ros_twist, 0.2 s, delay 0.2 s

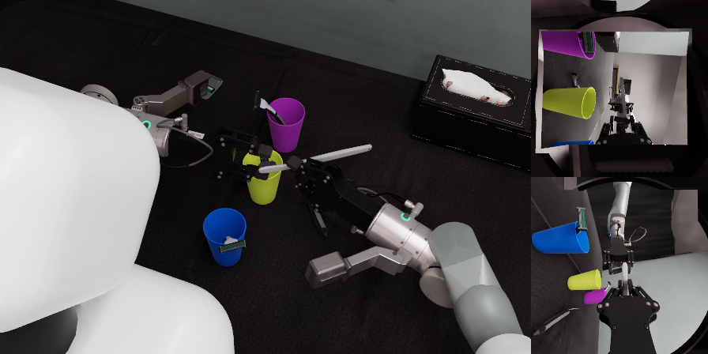R 454 -28 158, 22 97 11, 7 -13 99, 12. L 449 19 153, 16 -98 -8, 12 -6 99, 39. Camera -115 -229 938, 55 24 -80, 39 -92 0

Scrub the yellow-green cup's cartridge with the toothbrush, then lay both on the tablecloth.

right_twist: {linear: {x: -0.018, y: -0.047, z: -0.011}, angular: {x: -0.20, y: 0.66, z: -0.14}}
right_gripper: {position: 0.000}
left_twist: {linear: {x: 0.007, y: 0.021, z: 0.003}, angular: {x: 0.18, y: -0.34, z: 0.04}}
left_gripper: {position: 0.000}
